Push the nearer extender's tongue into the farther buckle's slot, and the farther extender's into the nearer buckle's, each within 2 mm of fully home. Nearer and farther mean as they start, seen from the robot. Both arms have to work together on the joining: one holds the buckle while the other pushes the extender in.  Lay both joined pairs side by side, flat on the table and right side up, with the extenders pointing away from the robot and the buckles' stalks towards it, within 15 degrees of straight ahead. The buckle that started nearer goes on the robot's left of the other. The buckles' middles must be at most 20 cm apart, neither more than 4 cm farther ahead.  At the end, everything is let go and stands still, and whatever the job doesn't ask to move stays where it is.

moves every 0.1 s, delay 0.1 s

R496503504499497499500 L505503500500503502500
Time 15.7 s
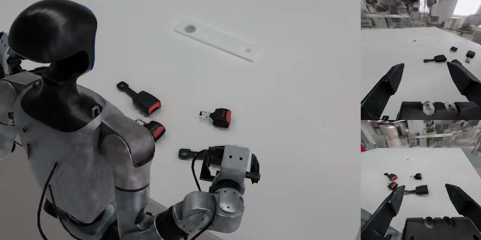C551 R525692382516527595598508481083e478698336 L411694457580524554557495418083e388703395

R492506508497495499500 L511505499500506503500
R481513519493488496500 L525512499501513508500
R472518528490482494500e498492489 L536518499501519512500e487491507
R462525539487475492500e504490488 L550525498502527517500e483488518
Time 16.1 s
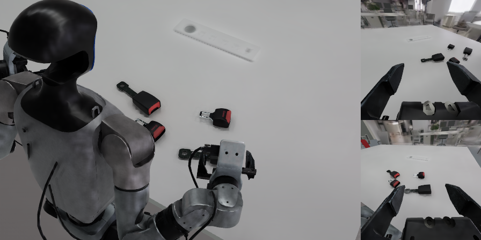C551 R521695386508531595599505490083e478698336 L416696457584528546549497413083e387702397

R456529545486471492500 L559529495501532518500
R452530550486468491500 L564531495501533518500
R452532548484469491500 L562534495501533520500
R452532547484469491500 L560536495501533521500e510487560
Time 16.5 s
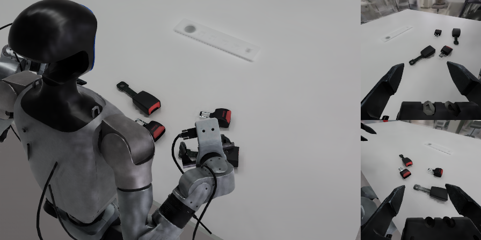C551 R507705401480548586597497524083e484696335 L437705456588545514512507401083e384699409

R451534545483470492500 L559537494500533521500e522485563
R451536544483470492500 L558538494500532521500
R452538542481471492500 L557538495501532521500
R457536536482474493500 L549536495501529521500
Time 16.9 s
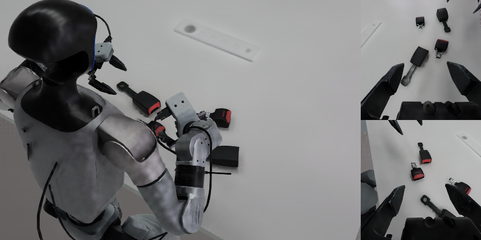C551 R491714419458565563580494560083e499696349 L460714455575564482470508405083e394694431

R462535529483477493500 L541535495500526520500
R474527519488483495500 L527526498501518515500
R484517514492488496500 L517516502502513509500e530485515
R493508507496494498500 L507506503502506504500e512488509
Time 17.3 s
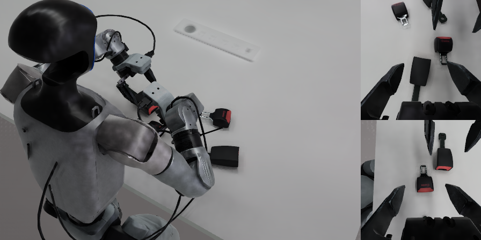C551 R479725429449577539562501579083e505695368 L474725453552577462442499418083e412691442

R497500506500498498500 L505498503
R500497504 L505494502
R501495505 L505492504
R500495505 L505491505
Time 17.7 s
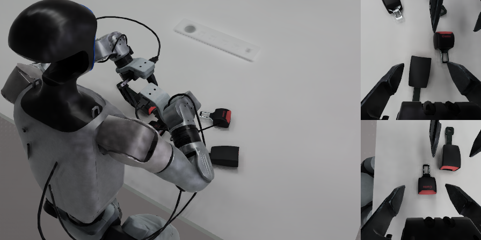C551 R477727429449579534559504580083e505695371 L474728452547579460439496421083e414689443

R500495505 L506491505
R501495505 L505492504
R501496504 L503495503
R501497502 L502497502
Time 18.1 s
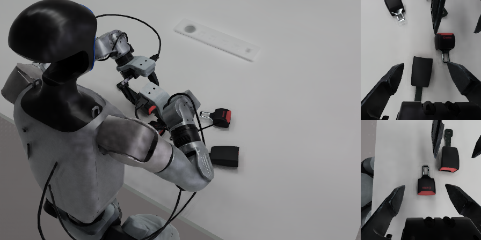C551 R477726430449579535559503581083e505695371 L475726453548579461439498421083e415688444

L501498501
hold
hold
hold
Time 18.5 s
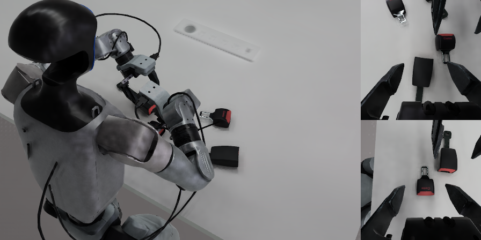C551 R477726430449578535559502581083e505695371 L475726453549578461439499421083e415688444

R502508501 L500507501
R502515502500499500500 L500514503
R502527501 L500526503
R501533500 L498534502
R499529499 L497532500
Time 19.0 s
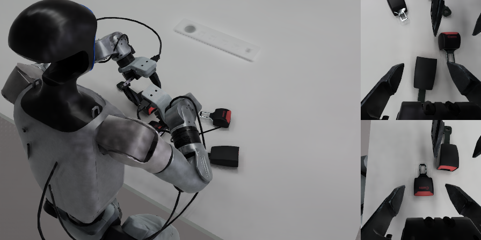C551 R478731431449578536559501581083e504696371 L476730454551577461440499420083e416689443

R499521499 L495526499
R498512498499498500460 L495516498501500503460
R498506498499499501460 L496510498501500503460
R497503498499499501460 L496506498500500502460
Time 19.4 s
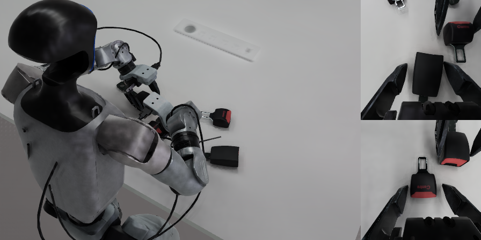C551 R479737431449579536559501581060e503697370 L476736455550577462440500420060e418691442

R497502498500499501460 L496505498500501502460
R497502498499499501460 L497505498500501502460
R498502498499499501460 L496506498500501502460
R498495498 L497505498
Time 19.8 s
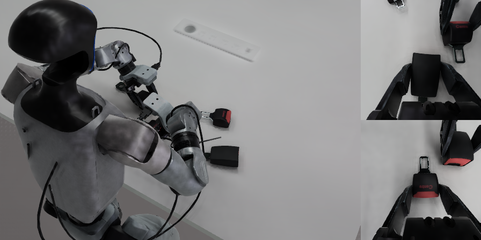C551 R479737431449578536558501581051e503697370 L476736455550578462440500420052e418691442

R499489499 L497505498
R507479502500496500490 L497505499
R515471507501492500490 L497505499
R528471512501486500490 L497497498
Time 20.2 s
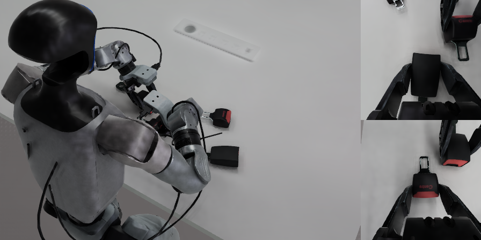C551 R480734431449579533556501583051e504696372 L476736455550578462439500420052e418691442

R534476514501481501490 L496490498e491493505
R531484511500483502490 L495482494500497501490e483493504
R523489507500488502490 L497476491499494499490
R512493503500494502490 L499470479499486496490
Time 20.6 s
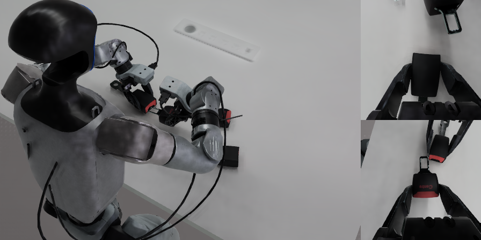C551 R491727436444580523539501592051e510688379 L472735454547581464442497419051e414690442

R506494503501498502490e507488504 L495469474499478495490
R502495503e508489501 L494472478500479496490
R500496502 L499474484501485495490
R497497502 L501483493501492496490
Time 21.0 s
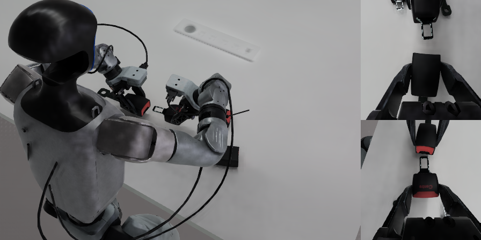C551 R493726436443579520536502593051e512685381 L469728446554580474460497408051e404691439

R500495502 L501489498501496497490
R501495503 L503492502
R501496503 L502494502
R501498502 L502495501
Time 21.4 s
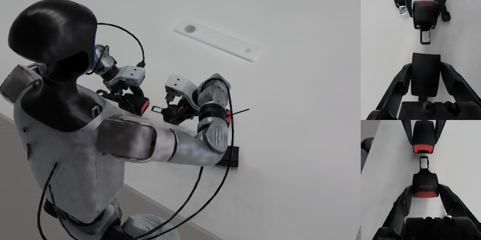C551 R493726436442579520535502594051e512684381 L469726445556579477465498406051e403692439

L503494501
L502496500
L501498500
hold
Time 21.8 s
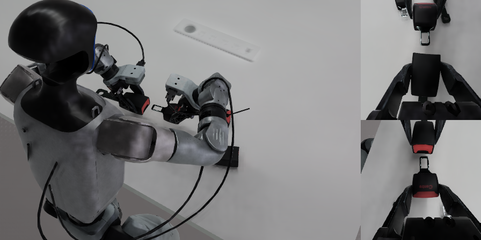C551 R493725436442578521535501593051e512684381 L469725445558579478466499406051e402692439

hold
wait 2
Le496487508
Le493474515
Le493465519
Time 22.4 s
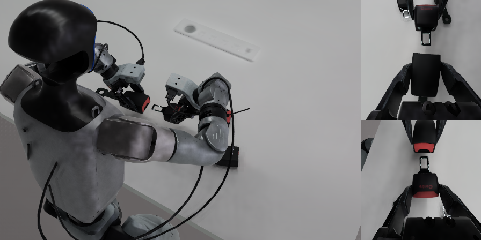C551 R493725436442578521536501593051e512684381 L469725446558579480466501406051e402690440

L502502493496501500490e497465517
L499503498e498462515
L497502503499497501490
L497501506500496500490
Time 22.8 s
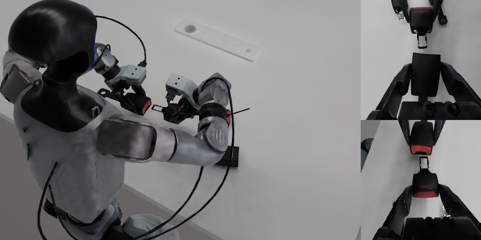C551 R493725436442578521536501593051e512684381 L470725443557578475462499408051e401680445

L498499508501496500490
L499496510502496500490
L500497507501497500490
L500498503
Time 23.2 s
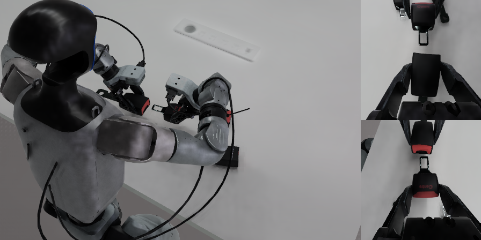C551 R493725436442578521536501593051e512684381 L469725445557579477464498407051e400677446

hold
hold
L501499502
L500499501
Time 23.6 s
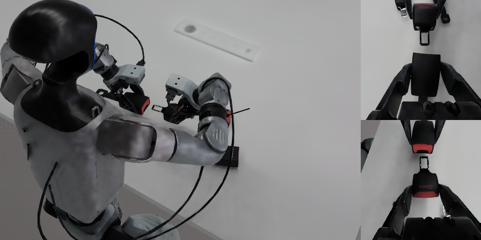C551 R493725436442578521536502593051e512684381 L469725445557579477465498406051e400676446

hold
hold
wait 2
R498501499500502501490
R496502498501504501490
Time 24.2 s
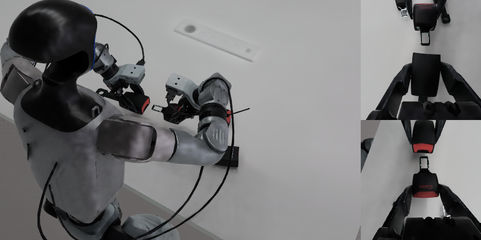C551 R493725436442578521536502593051e512684381 L469725445558579478465499406051e400676446

R493503497501505502490
R492502497501506503490
R490500501501504502490
R489499504
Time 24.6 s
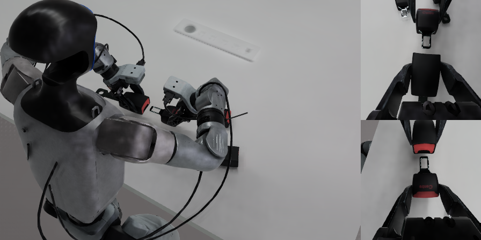C551 R491727435442577525541502591051e512686379 L469725445557579477465499406051e400676446

R485499507
R482499508
R480500508e497500508
R481500508
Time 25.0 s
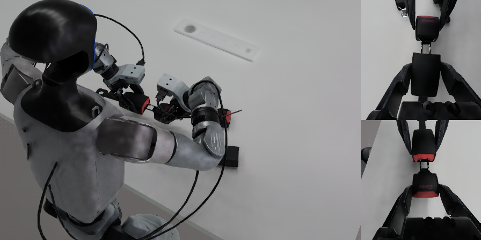C551 R486726438441577526542501591051e511687380 L469725445557579477465498406051e400676446

R482500506
R482500505
R489500504
R493499502
